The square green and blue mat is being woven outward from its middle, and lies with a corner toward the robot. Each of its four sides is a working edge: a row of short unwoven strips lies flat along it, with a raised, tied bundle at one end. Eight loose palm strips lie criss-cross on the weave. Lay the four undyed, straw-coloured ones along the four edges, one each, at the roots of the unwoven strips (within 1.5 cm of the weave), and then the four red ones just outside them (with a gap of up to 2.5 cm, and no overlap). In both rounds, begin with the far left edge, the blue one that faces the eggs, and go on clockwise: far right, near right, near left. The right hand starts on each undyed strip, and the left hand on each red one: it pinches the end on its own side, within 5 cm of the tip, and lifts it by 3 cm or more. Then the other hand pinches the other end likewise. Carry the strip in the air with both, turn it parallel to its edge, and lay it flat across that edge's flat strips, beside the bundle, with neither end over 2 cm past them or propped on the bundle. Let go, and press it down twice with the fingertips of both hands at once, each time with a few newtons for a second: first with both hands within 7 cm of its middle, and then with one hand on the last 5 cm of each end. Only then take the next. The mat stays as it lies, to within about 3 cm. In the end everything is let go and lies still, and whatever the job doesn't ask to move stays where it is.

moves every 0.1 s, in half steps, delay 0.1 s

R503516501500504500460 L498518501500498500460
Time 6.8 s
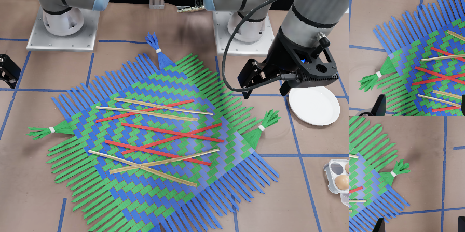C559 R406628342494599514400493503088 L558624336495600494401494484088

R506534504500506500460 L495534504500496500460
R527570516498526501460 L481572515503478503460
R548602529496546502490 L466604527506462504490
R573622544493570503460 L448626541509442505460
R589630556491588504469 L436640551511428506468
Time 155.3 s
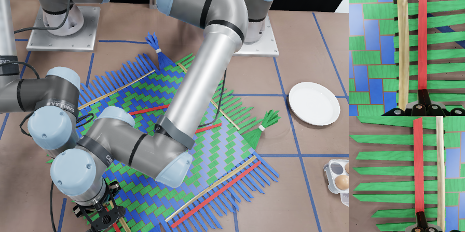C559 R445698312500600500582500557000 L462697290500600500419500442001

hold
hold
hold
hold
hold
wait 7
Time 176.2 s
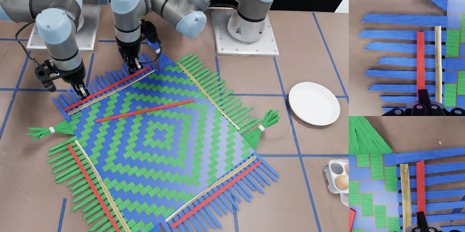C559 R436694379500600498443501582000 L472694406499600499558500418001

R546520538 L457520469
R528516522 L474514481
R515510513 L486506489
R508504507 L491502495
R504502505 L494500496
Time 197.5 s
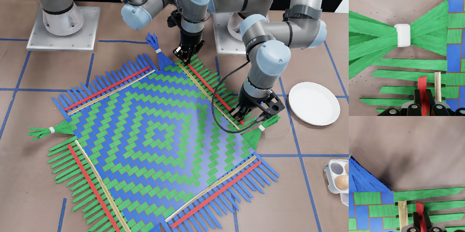C559 R524696423500600500582500557008 L568696363500600500418500443009

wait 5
L501500502
R500500500 L501502502
R500502500502500499514 L501502502500500500514
R500502500502500499508 L501502502500500500507
R500502500502500499508 L500502500500500500507
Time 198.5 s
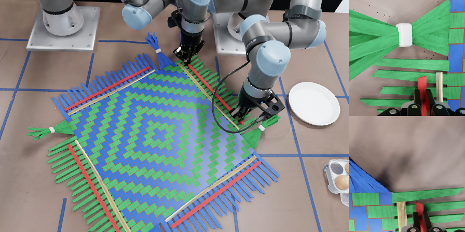C559 R524697423500600500582500557008 L568697363500600500418500443009

R499500498500500500508 L500500500500500500508
R499494498 L500494496
R501488497499500498500 L501486493497500499500
R505480496498500496500 L501478488496500500500
R506470495496500495500 L502470486493500499500
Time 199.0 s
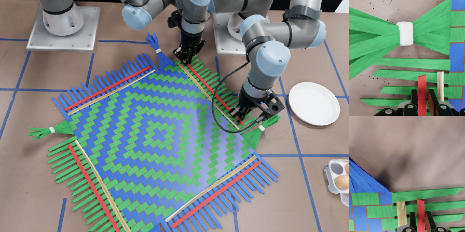C559 R524697423500600500582500557016 L568697363500600500418500443016

R516472482495500494483 L490470502496500500484
R525476469493500494483 L481474520499500503484
R542486439490500493483 L457484555507498506484
R558494414488500492490 L438494586513498509490
R567506401488500492500 L428506601518498511500
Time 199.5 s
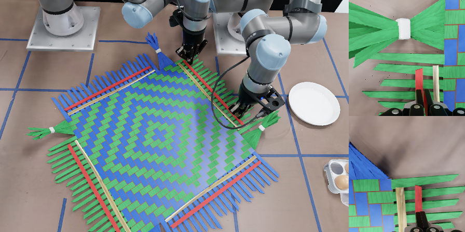C559 R527693419503600497582499557001 L566693365499600499418499443003

R571514395485500491500 L423514610519498513500
R559520412489500494500 L436520591516500510500
R545524431491500495500 L449524572512500508500
R528518456494500496500 L468518545509500505500
R516512473 L481512526
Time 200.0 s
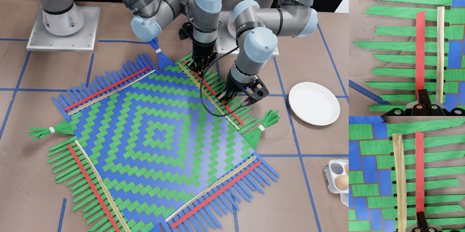C559 R537695406507599491582500557000 L556695379494600507418499442001

R509506485 L489506514
R503504492 L494504507
R503502497 L495502504
hold
hold
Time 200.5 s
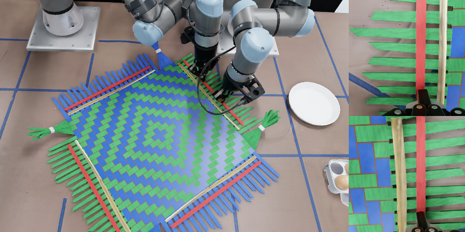C559 R538697403508599490582499557000 L554696382493599509418500442001

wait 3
R499502503 L503502503
R499506507501500502500 L502504505
R499506507 L502504505
R499506507 L503504503
R500504504
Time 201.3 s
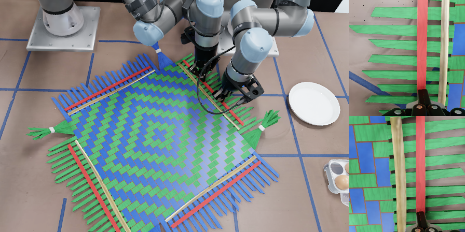C559 R538697404508599490582500557000 L554697382493599510418500442001

hold
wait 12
R498502501
L499500503503500501500
hold
hold
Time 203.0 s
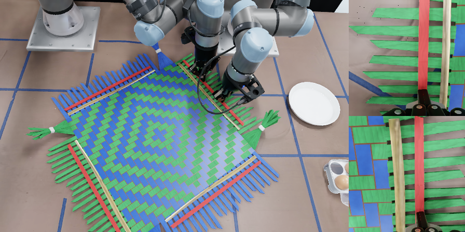C559 R538697404507599490582500557000 L554697383493599510418500442001

hold
hold
hold
hold
hold
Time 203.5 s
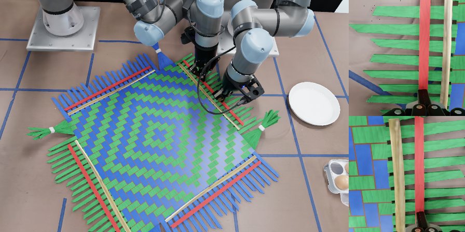C559 R538697404507599490582500557000 L554697383493599511418500442001

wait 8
R499496498 L500496496497500499500
R501492497 L501490493
R503484497499500498500 L499484489493500499500
R505478496 L500478487491500500500
R506472495498500495500 L500474485490500498500
R508470494496500495500 L501470484488500499500
R495474509499500498500 L511476475490500498500
R481480526503500501500 L522482466491500495500
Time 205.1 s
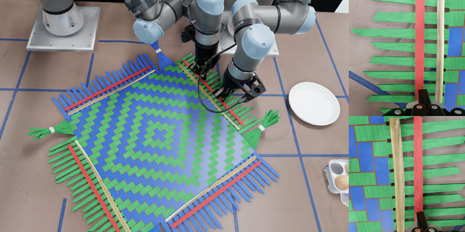C559 R539695404508599489582499557000 L554694381493600507418498442001

R457490559510500507500 L543492441492500493500
R439500587514500511500 L562498419491500491500
R428508603517500512500 L572510408491500489500
R423516610517500514500 L577516403491500489500
R434522592514500511500 L564522420491500491500
